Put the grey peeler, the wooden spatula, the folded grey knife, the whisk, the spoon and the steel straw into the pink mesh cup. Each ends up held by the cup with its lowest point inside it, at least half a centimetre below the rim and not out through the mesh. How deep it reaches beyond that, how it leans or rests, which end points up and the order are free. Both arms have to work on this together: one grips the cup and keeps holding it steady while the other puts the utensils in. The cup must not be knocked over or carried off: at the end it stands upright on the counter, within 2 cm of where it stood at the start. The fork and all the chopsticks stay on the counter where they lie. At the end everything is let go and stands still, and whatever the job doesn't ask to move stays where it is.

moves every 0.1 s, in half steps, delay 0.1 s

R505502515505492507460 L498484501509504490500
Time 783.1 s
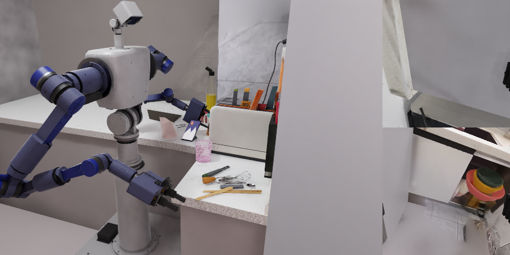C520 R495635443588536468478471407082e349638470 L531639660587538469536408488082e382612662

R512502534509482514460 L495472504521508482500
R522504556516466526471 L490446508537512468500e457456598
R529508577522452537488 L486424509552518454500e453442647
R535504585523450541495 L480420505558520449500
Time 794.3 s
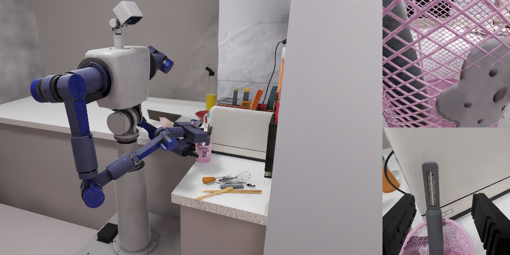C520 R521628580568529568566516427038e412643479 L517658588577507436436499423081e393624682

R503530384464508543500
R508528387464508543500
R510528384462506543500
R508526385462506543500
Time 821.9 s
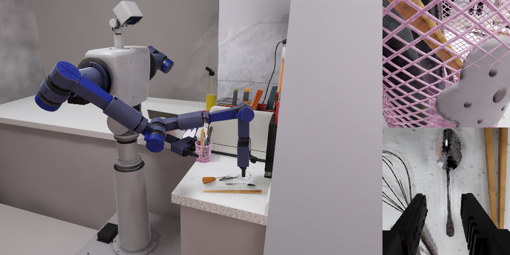C520 R559654525507600500480501402023e469598513 L517658588577507436436499423081e393624682

hold
hold
hold
R499516498500498500493
R499534496500494500493
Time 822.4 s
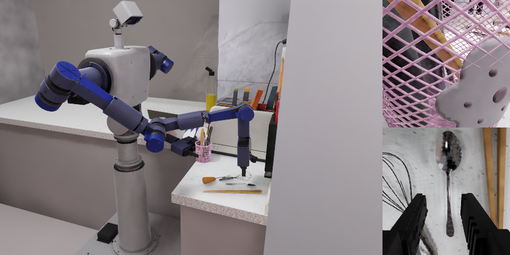C520 R559654525507600500480501402022e469599513 L517658588577507436436499423081e393624682

R501550496
R502558495500498500500
R501540497
R500522500
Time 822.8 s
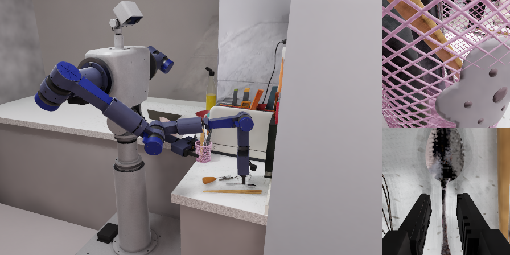C520 R559664524507600499483501401017e468601512 L518658588577507436436499423081e393624682

R500516500
R502514499
R500508500
Re502500489
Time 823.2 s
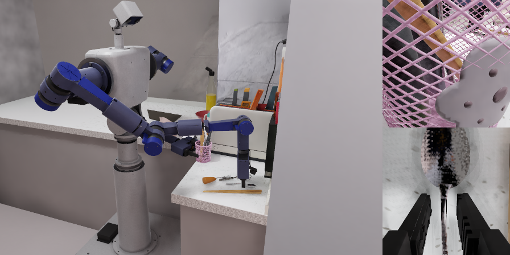C520 R559667524507600499483501401017e468601512 L518658588577507436436499423081e393624682

Re502500489
hold
hold
hold
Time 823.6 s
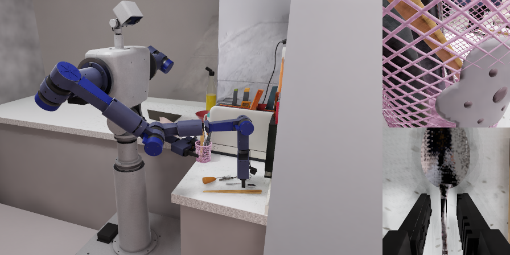C520 R559667524507600500483501401017e468601510 L518658588577507436436499423081e393624682

R502496499500500500489
R502492499500500500489
R501496502
hold
